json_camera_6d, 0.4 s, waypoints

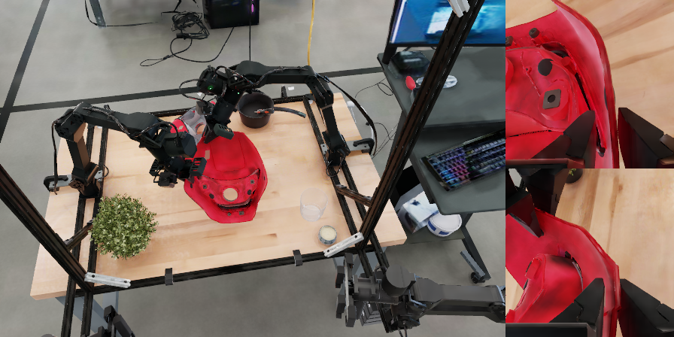R -141 -90 1195, -51 77 39, -31 -58 75, 6. L -192 36 1188, 37 57 74, -89 1 45, 10. Camera 1172, 0 -62 -79
{"right": {"position": [-0.141, -0.090, 1.195], "rotation": [-0.805, -0.258, -0.534, -0.311, -0.584, 0.750], "gripper": 0.006}, "left": {"position": [-0.192, 0.036, 1.188], "rotation": [-0.247, 0.825, -0.508, -0.894, 0.008, 0.448], "gripper": 0.010}}

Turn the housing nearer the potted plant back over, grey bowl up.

{"right": {"position": [-0.141, -0.090, 1.195], "rotation": [-0.805, -0.258, -0.534, -0.311, -0.583, 0.750], "gripper": 0.000}, "left": {"position": [-0.204, 0.019, 1.164], "rotation": [-0.248, 0.824, -0.509, -0.898, 0.002, 0.441], "gripper": 0.026}}
